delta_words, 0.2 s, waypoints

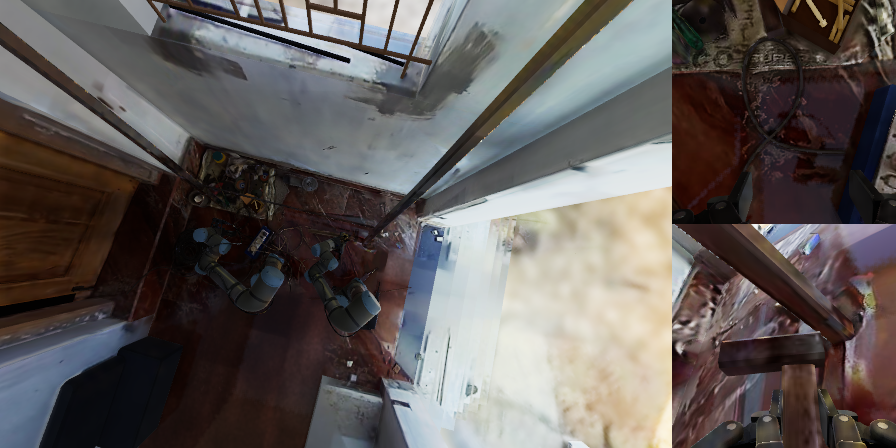R 97 1557 76, 74 61 28, -13 53 -84, 30. L -735 1470 119, 5 99 16, 97 0 -25, 78. Camera 1670, 0 99 11, 100 0 0

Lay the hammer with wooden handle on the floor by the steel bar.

R right 19 down 18 away 71 tipaway 6 cw 3 tipright 1 close 30 L right 0 open 1
